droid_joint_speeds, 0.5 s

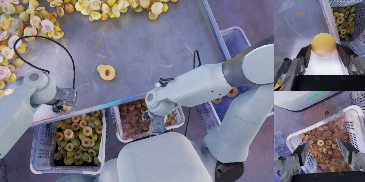R joints -99 -72 70 138 39 -5 -39, 203 -81 425, -7 3 -100, 34 94 1, 63. L joints 84 39 -53 -120 -34 20 68, 361 270 516, 6 4 -100, -94 35 -5, 54. Camera 84 31 1438, 26 -7 -96, -26 -96 0

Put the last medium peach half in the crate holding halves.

[0.01, -0.01, 0.26, -0.24, 0.17, 0.14, -0.37, 0.16, -0.82, -0.39, 0.67, -0.24, 0.24, -0.39, 0.31, 0.50]
